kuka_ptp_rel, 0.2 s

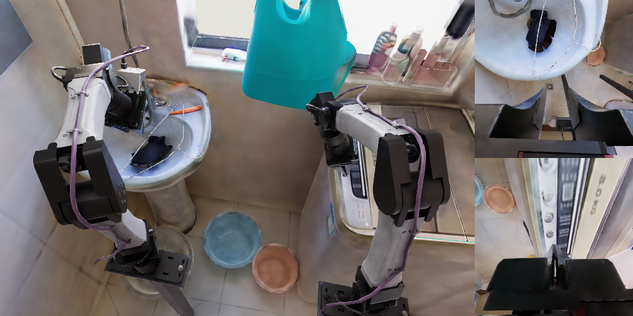R joints 22 109 81 -57 29 15, 341 -214 567, 25 -42 -88, 4 -90 44, 0. L joints 25 82 76 -57 12 21, 292 379 673, 49 0 -87, 0 -100 0, 40. Camera -200 -7 1288, 58 12 -80, 19 -98 0

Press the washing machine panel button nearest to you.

R: PTP_REL {A1 -1.23, A2 0.53, A3 0.73, A4 0.63, A5 -2.44, A6 -0.61}
L: GRIP(40.4)
